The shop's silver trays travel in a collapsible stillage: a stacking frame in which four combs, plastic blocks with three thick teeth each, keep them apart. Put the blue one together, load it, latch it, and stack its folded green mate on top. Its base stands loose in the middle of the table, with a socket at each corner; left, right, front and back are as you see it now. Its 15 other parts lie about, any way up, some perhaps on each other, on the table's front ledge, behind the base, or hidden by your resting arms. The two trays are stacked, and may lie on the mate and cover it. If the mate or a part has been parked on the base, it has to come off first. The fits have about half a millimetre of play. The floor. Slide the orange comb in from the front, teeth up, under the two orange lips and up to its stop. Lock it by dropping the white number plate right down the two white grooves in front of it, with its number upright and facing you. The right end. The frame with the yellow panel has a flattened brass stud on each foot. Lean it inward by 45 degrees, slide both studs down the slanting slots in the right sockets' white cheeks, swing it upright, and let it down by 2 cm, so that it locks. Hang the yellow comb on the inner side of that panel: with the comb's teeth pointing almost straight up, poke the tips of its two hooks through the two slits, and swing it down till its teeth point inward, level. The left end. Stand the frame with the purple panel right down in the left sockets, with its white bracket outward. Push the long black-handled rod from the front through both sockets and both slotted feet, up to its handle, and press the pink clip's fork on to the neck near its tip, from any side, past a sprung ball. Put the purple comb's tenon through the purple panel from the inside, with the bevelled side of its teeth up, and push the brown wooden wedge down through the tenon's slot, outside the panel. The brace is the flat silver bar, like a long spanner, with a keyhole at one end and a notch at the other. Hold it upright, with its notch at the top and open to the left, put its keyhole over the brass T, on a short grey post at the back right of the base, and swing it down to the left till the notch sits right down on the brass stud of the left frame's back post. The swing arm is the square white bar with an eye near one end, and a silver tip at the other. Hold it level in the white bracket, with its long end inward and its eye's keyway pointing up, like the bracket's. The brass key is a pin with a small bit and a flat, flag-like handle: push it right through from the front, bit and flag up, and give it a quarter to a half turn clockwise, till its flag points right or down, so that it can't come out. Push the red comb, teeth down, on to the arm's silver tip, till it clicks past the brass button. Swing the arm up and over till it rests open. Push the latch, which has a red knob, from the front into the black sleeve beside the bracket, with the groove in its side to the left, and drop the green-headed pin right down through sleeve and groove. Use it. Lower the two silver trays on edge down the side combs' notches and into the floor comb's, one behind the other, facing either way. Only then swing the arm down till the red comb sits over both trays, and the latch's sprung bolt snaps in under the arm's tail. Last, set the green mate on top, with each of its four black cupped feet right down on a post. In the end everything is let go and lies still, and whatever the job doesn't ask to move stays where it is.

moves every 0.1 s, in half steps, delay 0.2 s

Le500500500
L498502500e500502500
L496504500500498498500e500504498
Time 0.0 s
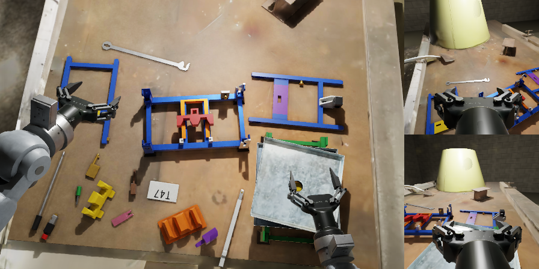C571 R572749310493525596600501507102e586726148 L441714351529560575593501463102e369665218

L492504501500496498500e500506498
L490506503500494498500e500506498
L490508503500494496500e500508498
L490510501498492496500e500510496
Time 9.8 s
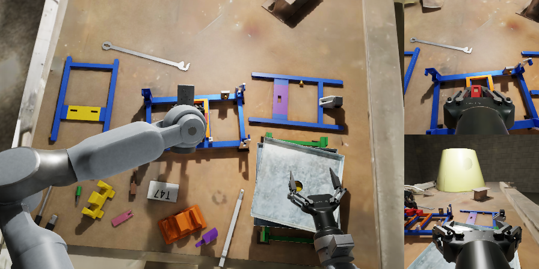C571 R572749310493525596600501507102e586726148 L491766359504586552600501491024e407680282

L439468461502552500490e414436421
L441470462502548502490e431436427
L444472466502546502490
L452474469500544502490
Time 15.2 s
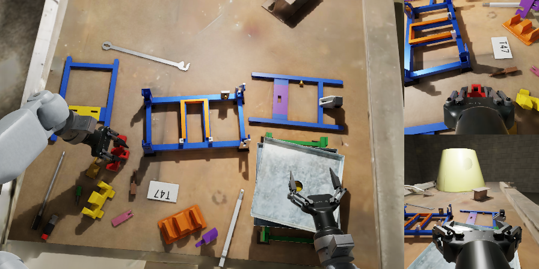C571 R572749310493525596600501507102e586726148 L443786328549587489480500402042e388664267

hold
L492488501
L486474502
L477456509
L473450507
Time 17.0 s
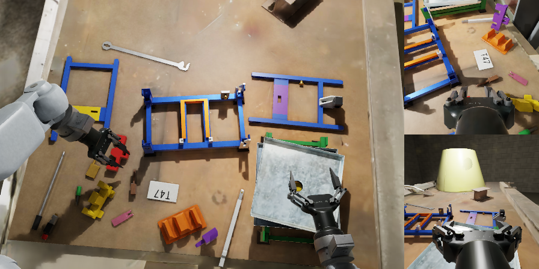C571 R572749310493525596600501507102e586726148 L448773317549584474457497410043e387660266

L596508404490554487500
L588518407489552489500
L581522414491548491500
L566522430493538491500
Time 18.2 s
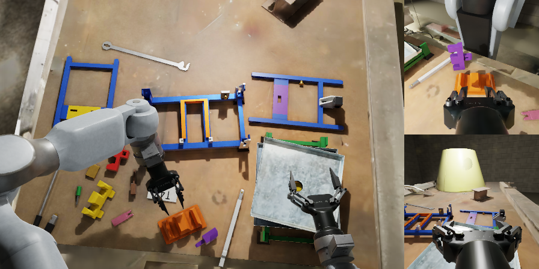C571 R572749310493525596600501507102e586726148 L482777283529571436409499458043e408667285

L508524485
L508518485
L505512487
L505514487
L506516483
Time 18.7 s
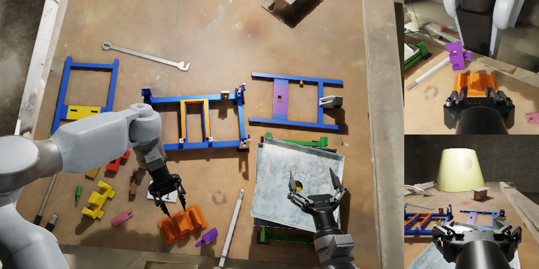C571 R572749310493525596600501507102e586726148 L483780281528571436409500459043e409669285

L504514485
L505512487
L503512488
L503510488
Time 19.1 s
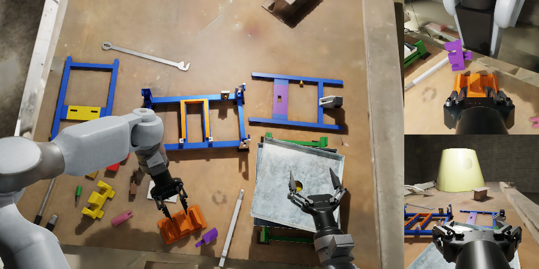C571 R572749310493525596600501507102e586726148 L484783279529571436409500459043e409670286

L503510488e500520496
L503508492e498518496
L501502494
hold
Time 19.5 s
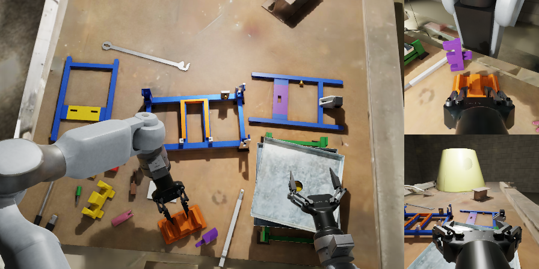C571 R572749310493525596600501507102e586726148 L485785277528571436409499459043e409672285

hold
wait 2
L498500502498502500460
L500500502498502500460
L502502502500500500467
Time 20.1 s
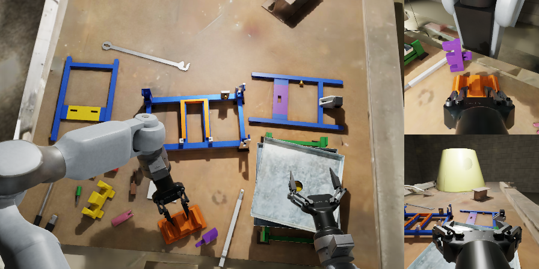C571 R572749310493525596600501507102e586726148 L485785277528571436409499459043e408673285

L502502500500500500466
L500502500500500500466
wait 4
L500486500
L500472500
L502456502
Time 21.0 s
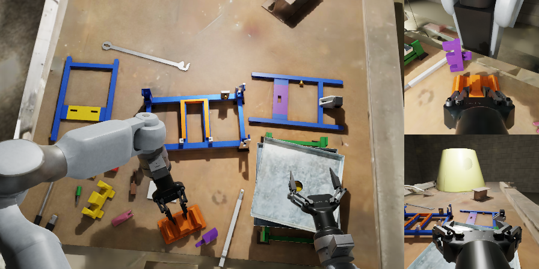C571 R572749310493525596600501507102e586726148 L485785277528571435408499460034e409672285

L504448504500496500490
L510464517502486498490
L511486527502478498490
L513496543500464500490
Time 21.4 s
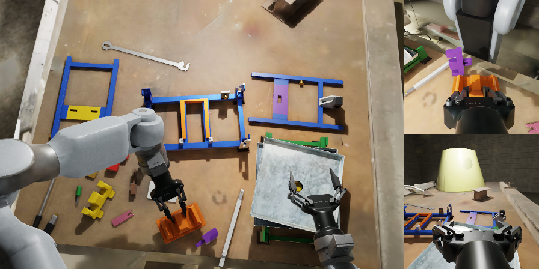C571 R572749310493525596600501507102e586726148 L485777278529571436410499457034e406669284

L517494558500454500490
L516494569500448500490
L518494568500446498490
L516494569500444498490
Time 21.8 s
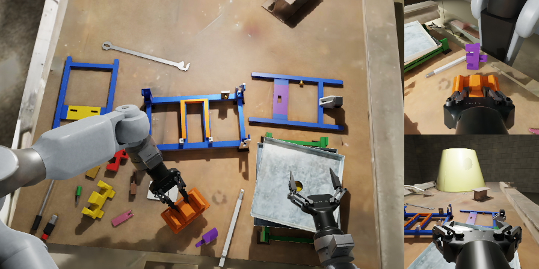C571 R572749310493525596600501507102e586726148 L488776287546571447425499434034e400668279

L518494566500444500490
L519492564500446500490
L521490562500448498490
L518492554500454498490
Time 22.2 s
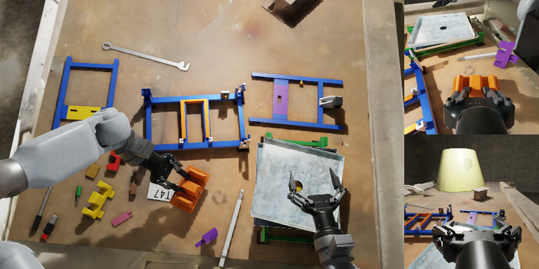C571 R572749310493525596600501507102e586726148 L492776302563571471459499409034e393668273

L518492548500460498490
L517492538500466498490
L514492531500472498490
L510492519500482498490
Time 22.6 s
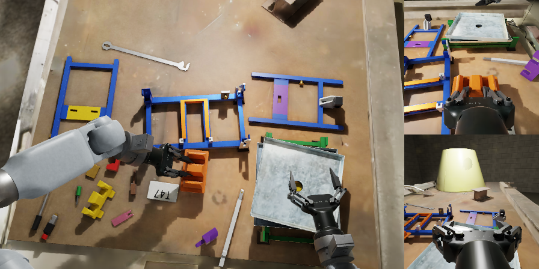C571 R572749310493525596600501507102e586726148 L495776314570571494492499400034e389668268

L510492513502490498490
L507494507
L504494502
L502494500
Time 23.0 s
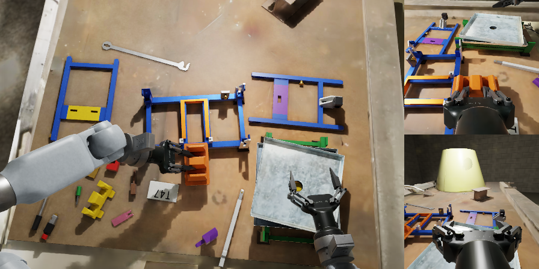C571 R572749310493525596600501507102e586726148 L496775318570571502504500400034e388669267

L502494500
L504494502
L504496502
L504496502
L504494502
L504494502
L504494502
L504494502
L504494502
L502496502
L502496502
hold
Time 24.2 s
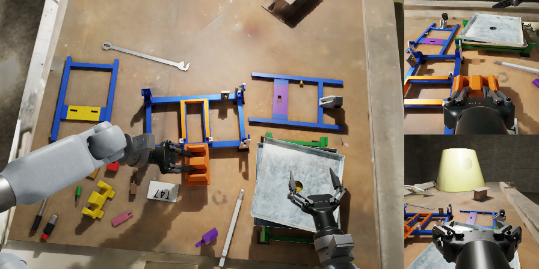C571 R572749310493525596600501507102e586726148 L496775318571571503504499400034e388669267

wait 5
L499504506498500500490
L499510508
L499512510
L499512506498498502490
L499512508
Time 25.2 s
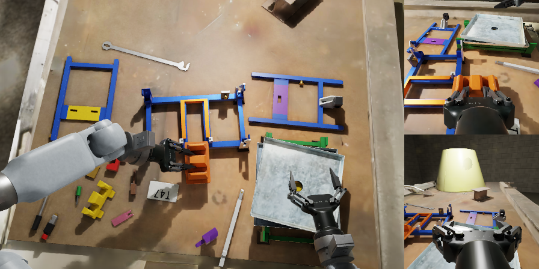C571 R572749310493525596600501507102e586726148 L496775320571571502504499400034e389669268

L501512508
L500508504
hold
hold
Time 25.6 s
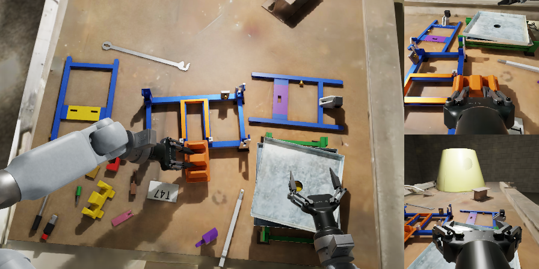C571 R572749310493525596600501507102e586726148 L496777321570571503505498400034e390670269

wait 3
L499500506
L500500514
L498502514
L497502512
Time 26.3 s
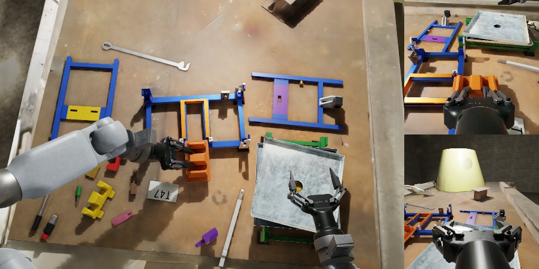C571 R572749310493525596600501507102e586726148 L497777322570571502505498400034e391670269

L497500512498502500490
L498500514
L496502519
L496502519
